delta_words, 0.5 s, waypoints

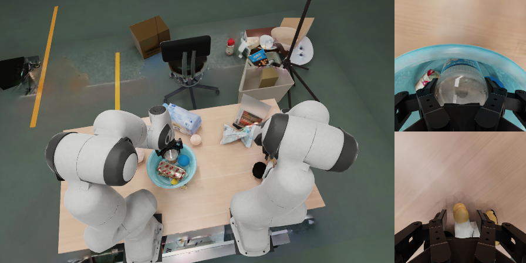R 378 1137 431, -1 96 -28, 83 -15 -53, 46. L -146 1111 452, 7 98 -20, 94 0 33, 67. Camera 1179, -1 89 47, 100 1 0

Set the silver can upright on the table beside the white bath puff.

R left 70 up 72 away 4 tipaway 3 cw 9 tipright 3 open 32 L left 17 up 114 near 9 tipaway 0 close 40
